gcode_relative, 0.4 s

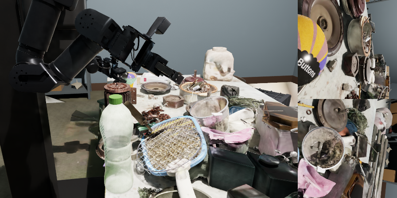R 355 -341 256, 79 18 -58, 24 -97 2, 107. L 280 345 57, 67 -67 -31, -71 -71 0, 85. Camera 133 -1102 476, 16 92 -34, 99 -17 1

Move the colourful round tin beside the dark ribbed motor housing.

T2 G91 G1 X-0.6 Y-1.1 Z23.0 A0.0 B0.0 C0.0 S44.1
